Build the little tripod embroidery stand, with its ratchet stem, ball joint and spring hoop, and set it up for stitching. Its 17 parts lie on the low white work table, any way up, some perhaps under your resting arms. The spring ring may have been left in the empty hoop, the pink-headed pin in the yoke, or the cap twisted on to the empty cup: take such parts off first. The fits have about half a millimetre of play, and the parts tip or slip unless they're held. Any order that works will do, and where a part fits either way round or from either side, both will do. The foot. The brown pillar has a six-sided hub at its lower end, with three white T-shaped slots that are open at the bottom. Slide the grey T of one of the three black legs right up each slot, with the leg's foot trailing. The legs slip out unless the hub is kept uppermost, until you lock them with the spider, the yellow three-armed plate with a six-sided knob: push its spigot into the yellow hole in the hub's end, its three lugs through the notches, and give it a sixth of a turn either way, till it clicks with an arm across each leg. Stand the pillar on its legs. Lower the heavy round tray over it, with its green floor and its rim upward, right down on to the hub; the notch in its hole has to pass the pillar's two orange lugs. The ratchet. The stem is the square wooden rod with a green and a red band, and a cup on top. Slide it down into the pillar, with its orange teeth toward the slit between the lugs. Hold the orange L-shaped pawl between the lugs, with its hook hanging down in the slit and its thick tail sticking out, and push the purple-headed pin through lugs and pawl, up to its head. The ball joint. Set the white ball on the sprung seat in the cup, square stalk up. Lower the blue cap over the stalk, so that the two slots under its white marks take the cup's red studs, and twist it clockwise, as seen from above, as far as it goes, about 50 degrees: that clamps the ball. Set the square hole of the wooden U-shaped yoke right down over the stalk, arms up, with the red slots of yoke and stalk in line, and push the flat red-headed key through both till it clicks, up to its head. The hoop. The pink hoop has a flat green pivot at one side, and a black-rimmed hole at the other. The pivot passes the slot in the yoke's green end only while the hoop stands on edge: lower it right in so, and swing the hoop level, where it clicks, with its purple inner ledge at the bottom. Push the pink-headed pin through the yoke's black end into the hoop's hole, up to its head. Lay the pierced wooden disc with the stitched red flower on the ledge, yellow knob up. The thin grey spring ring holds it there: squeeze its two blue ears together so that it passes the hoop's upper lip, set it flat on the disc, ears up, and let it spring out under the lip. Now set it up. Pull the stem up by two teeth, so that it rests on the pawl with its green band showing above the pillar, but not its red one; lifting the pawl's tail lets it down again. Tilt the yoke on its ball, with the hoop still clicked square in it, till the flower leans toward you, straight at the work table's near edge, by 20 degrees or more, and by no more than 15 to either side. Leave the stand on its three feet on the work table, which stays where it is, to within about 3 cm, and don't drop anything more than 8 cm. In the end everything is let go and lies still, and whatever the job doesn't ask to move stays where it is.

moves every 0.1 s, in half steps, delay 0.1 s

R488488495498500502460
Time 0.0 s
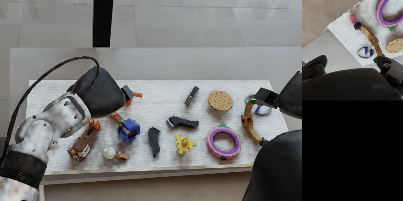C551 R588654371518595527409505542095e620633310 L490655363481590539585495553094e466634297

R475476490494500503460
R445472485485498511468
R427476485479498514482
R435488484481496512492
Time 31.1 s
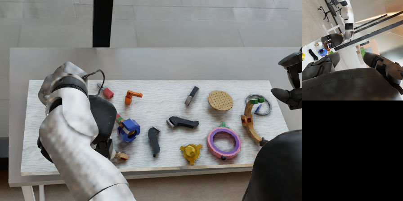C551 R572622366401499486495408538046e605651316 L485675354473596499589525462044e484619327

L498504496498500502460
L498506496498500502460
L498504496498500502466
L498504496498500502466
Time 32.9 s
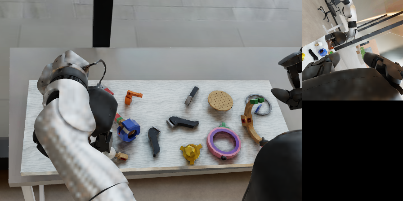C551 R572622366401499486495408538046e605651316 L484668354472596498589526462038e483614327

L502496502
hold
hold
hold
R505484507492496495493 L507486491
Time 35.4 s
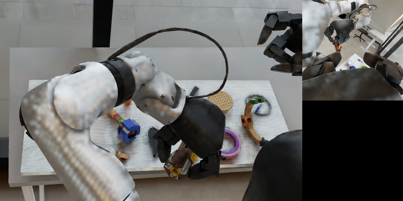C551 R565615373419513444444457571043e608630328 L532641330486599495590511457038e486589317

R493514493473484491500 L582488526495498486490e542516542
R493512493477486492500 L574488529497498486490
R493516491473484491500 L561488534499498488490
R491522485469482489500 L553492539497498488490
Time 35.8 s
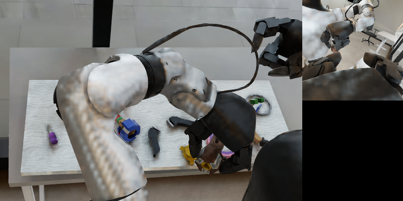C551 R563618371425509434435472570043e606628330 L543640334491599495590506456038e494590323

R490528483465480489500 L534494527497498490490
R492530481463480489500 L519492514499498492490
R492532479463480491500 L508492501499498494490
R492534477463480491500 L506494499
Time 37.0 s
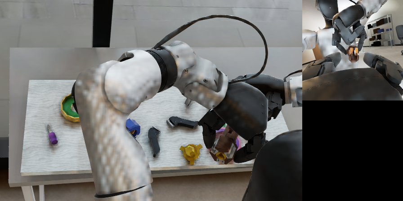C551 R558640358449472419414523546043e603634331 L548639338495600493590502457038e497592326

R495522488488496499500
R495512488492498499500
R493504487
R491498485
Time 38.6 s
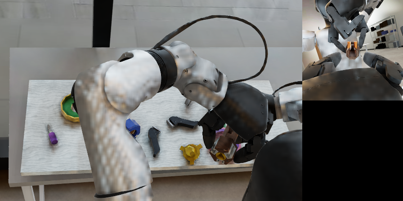C551 R555643352451467419413526542043e605637328 L548639337495600493590502457038e497592326

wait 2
R495496489
R490494483
R488492479
R491492487
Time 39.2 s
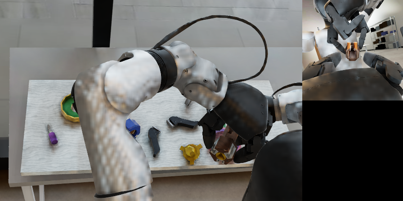C551 R554642350451466420413526542043e606637327 L548639337495600493590502457038e497592326

R495494488
R495494488
R495494488
R493494489
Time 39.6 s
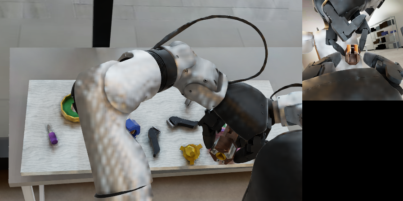C551 R553641348451467419413526542043e607638326 L548639337495600493590502457038e497592326

R495496489502498498500
R497498490
R497498492
R498498496
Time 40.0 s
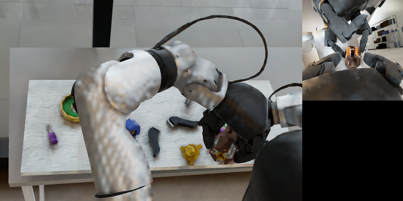C551 R552641346452467419413526541043e607637326 L548639337495600493590502457038e497592326

hold
R502500500500500500460
R502500500500500500460
R502500500500500500473
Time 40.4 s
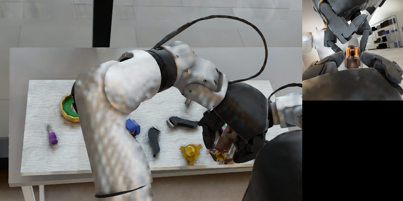C551 R552641346452467419413526541023e607638325 L548640337495600493590502457038e497592326

R502500500500502500481
R500500500500500500481
R500500500500500500481
hold
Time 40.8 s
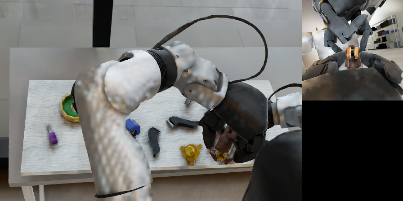C551 R552641346452467419413526541023e607638325 L548639338495600493590502457038e497592326

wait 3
L500500500500500500517
L500500500500500500517
L500490500500500500514
L500478502500500500510
L502458502500500500508
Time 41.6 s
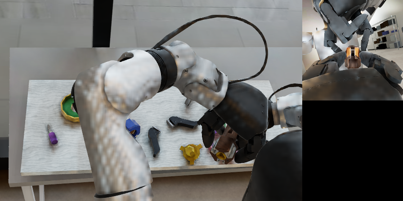C551 R552641346452467419413526541023e607638325 L548638338495600494590502457043e497592325

L504446504500498500506
L502460502498498498505
L502480500498500498505
L500494500498500500505
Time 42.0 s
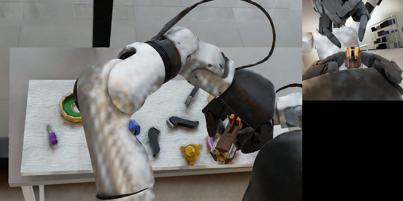C551 R552641346452467419413526541023e607638325 L548632338495600494590502457044e498589324

L502498500500500500505
L502498500500500500505
L502498500500500500505
L502498500500500500505
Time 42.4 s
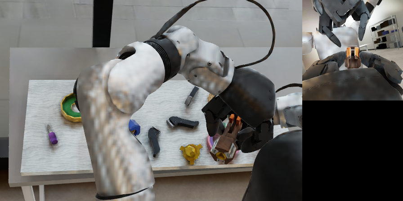C551 R552641346452467419413526541023e607638325 L548632338495600494590502457045e498589324

L502498500500500500505
L500500500500500500505
L500500500500500500505
L500500500500500500505
L489484505500498496505
L477470510501496492500
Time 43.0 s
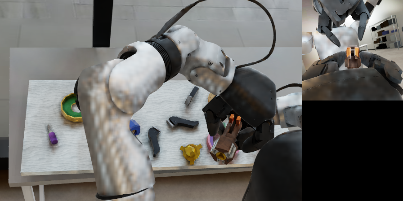C551 R552641346452467419413526541023e607638325 L548631338495600494590501457045e497589323

L456462518501488484500
L440464525502484478500
L446474521502486480500
L442486521505484484500
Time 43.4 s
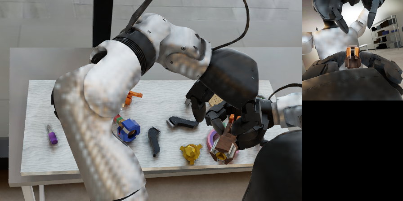C551 R552641346452467419413526541023e607638325 L539624342508600495594491466045e490590320

L434490522507478485500
L442492521505480486500
R498490504510498499490 L444496517505478488500
R493478509518494498490 L438496522509472489500
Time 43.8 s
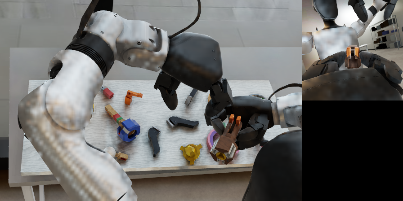C551 R552640346452468418413526541023e607637326 L528622346517599500596484478045e481592315

R493480507518494498490 L448500517507476491500
R491488511522492498490 L450504518506476497500
R489496515530490497490 L442502523506470497500
R486498519539488496490 L427504527508460499500
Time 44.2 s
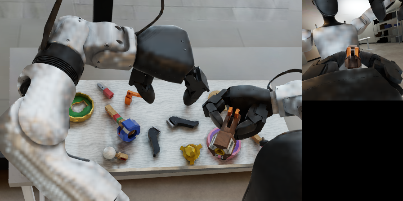C551 R549637348457482412411520540023e605635329 L518621350521597509598479494045e476594310

R488504521541488496490 L427506527508458501500
R488508521541488496490 L431508528508458505500
R486510521543488496490 L433506526505458509500
R486512521543488494490 L438504524505460512500
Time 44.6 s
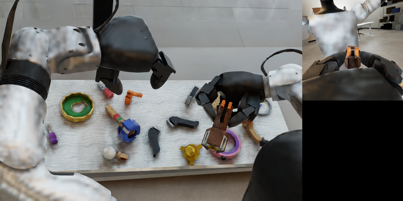C551 R546637351464505407408513537023e600632332 L505621355517597519596479519045e471596304

R486514521543488494490 L440504523503462512500
R488516521543488494490 L463506515501476510500e491512487
R488516521543486494490 L483506507499490506500e494510495
R486518521543486494490
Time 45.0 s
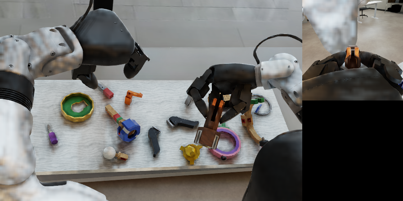C551 R544639354472530409405507531023e596631335 L497622357509597521592484536045e470597301

R486518521543486494490 L504496500
R486520521543488496490
R486520523543488496490
R486522523543488496490
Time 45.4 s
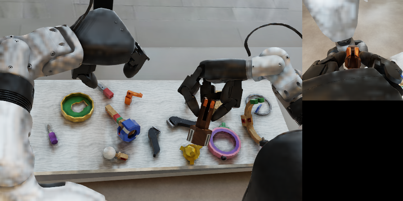C551 R541642357481553417403502524023e592630337 L497621357508597522592484535045e469597301

R486522523543486494490
R486524521545486494490
R486524521545486494490
R486526521543486496490
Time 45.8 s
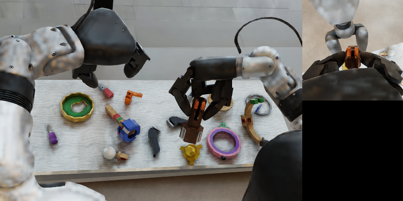C551 R538647361489573433401500516023e589630338 L497621357508597523592484535045e469597301

R484528521543486496490
R484532521543486496490
R486534521545486494490
R484538521545486494490
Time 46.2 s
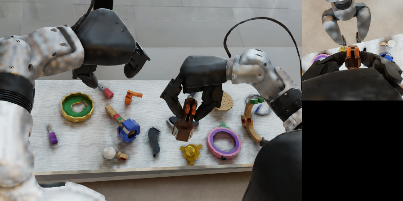C551 R535652364495588453400499508023e586630338 L497622357508597522592484535045e469597301

R484544521543486494490
R488552517533488495490
R495558514522492496490
R499548506512496499490
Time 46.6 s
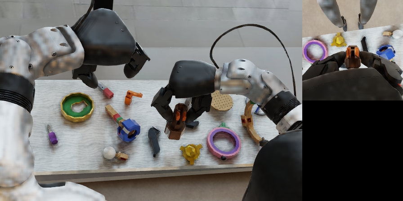C551 R532660367500596472400500500023e584631338 L497622357508597522592484535045e469597301

R502534502
R500522500
R500516500
R500514500
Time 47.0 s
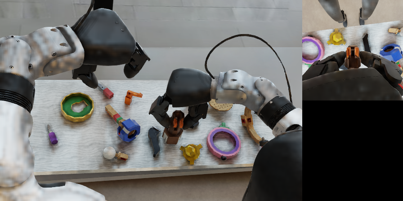C551 R532665367501597475400501500023e583633338 L497622357508597522592484535045e469597301

R500512500
R500510500
R500508500
R500506498
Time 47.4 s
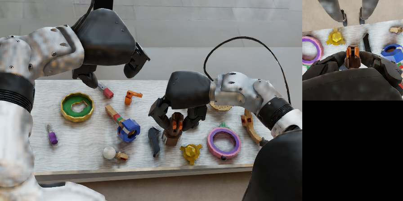C551 R532666367501597475400501500023e583633338 L497622357508597522592484535045e469597301

hold
R500502498498500500526
R502502498498500498526
R502502498498500498521
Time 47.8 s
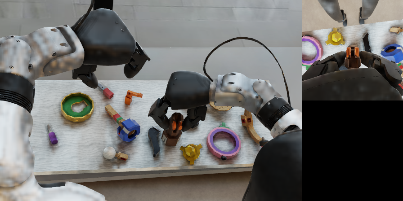C551 R532667367501597475400501500030e582633338 L497622357508597522592484535045e469597301

R498500500498500500514
R498500500500500502510
R498498500500500502508
R498496500502500502506
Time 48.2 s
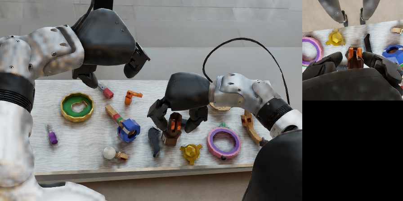C551 R532667367501597474400501499038e582634338 L497622357508597522592484535045e469597301

R500498500500500500506
R500500500500500500505
R502500502500502500505
R500488504500500500505
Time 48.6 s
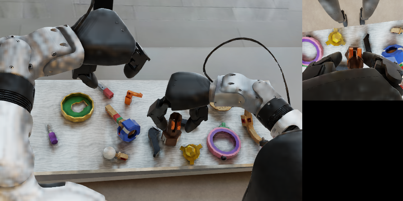C551 R532667367501597474400501500039e582633338 L497622357508597522592484535045e469597301

R499478506500500500505
R499480506500500500505
R500480504500500502505
R501480506500500500505
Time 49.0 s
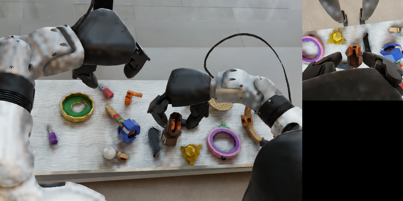C551 R532664368501597474400501500039e582632338 L497622357508597522592484535045e469597301

R499478506500500500505
R499480506500500500505
R500482504500500502505
R499480506
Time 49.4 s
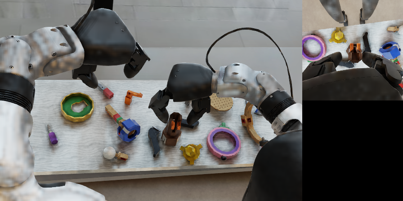C551 R533661369501596474400501500040e582630339 L497622357508597522592484535045e469597301

R500484504
R500488504
R500494502
R500494502
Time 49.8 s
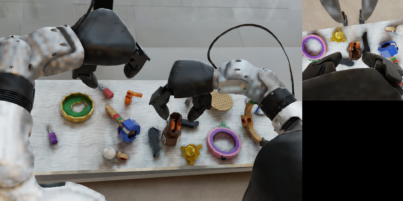C551 R533660369501596474400501500040e581630339 L497622357508597522592484535045e469597301

R500496502
R498496502
hold
hold
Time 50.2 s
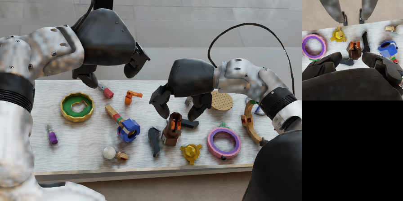C551 R533659369501597474400501500040e581629339 L497622357508597522592484535045e469597301

hold
hold
R504480504
R507462509
R519442512502504500500 L512496497504504502493
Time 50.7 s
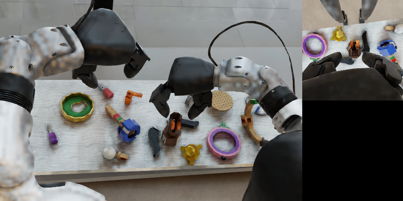C551 R533656370501597475400501499040e581627339 L497622357508597522592484535045e469597300

R531434515502506502500 L525490492508508505493
R527440511 L527488492510508505495
R540452504504504502500 L543508496513512507500
R560464500508508503500 L556530499517516510500
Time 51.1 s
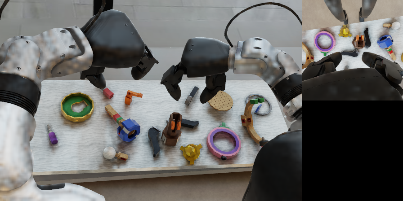C551 R538646372500597477400500502040e586624339 L502621356507596526594485530043e469597300

R567466494510508503500 L564540498521518510500
R564484486510506503500 L562548502521516510500
R566500482510506505500 L562552504519516510500
R570512480510508505500 L562556508519516512500
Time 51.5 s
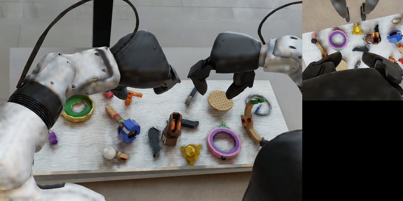C551 R552643371497598483400499509040e597624336 L513630356505593535597488519043e470597301

R541504486508504505500 L540536506515512507500
R539508486508504505500 L535538509515510507500
R549518486508506505500 L539548512515512507500
R568528482510508503500 L549562513517514510500
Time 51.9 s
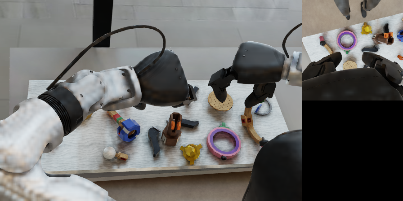C551 R561645369494599487401495513040e606627330 L521638357504591542599491510043e471598307

R543518488508504501500 L531540509513508507500
R533510491508504501500 L527536513514506505500
R529508495506504501500 L525540516512506505500
R533512495504506498500 L527546516512508505500e515532537
